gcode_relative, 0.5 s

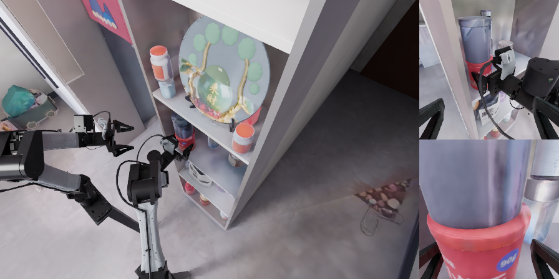R 450 135 80, 100 8 0, 8 -100 0, 98. L 275 260 186, 77 -60 -19, -61 -79 1, 98. Camera 138 -305 921, 40 35 -85, 66 -75 0

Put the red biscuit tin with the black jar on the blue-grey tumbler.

T1 G91 G1 X17.6 Y3.2 Z-0.7 A-0.1 B0.2 C0.0 S74.3
